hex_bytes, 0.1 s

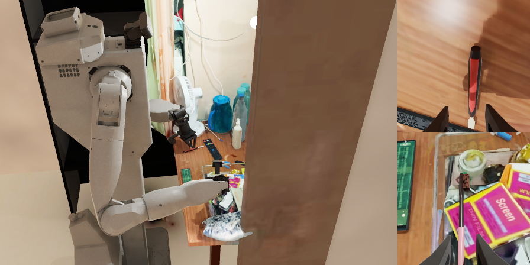R 74 1234 1392, -7 65 76, 100 5 5, 22. L -37 1296 1772, 32 95 -6, -46 20 86, 32. Camera 1330, 0 56 83, 100 0 0

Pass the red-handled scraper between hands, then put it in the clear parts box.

800800800800800800BDF7F080281C7BA7FC81DA55
